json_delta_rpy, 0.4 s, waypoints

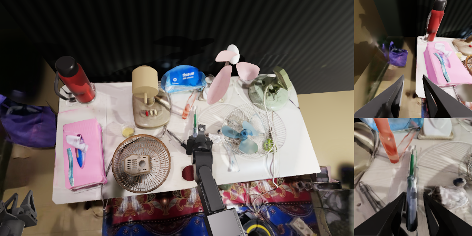R 629 -182 15, 69 -8 -72, -10 -99 1, 40. L 428 416 177, 87 9 -48, 11 -99 1, 40. Camera 363 -2 967, 35 -10 -93, -8 -99 8

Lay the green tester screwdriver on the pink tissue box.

{"right": {"position": {"x": -0.7, "y": 1.1, "z": -1.0}, "rotation": {"roll": 0.9, "pitch": 0.2, "yaw": -0.1}, "grip": 0.39}, "left": {"position": {"x": -6.5, "y": 13.8, "z": 10.0}, "rotation": {"roll": 0.4, "pitch": -0.4, "yaw": -0.5}, "grip": 0.42}}
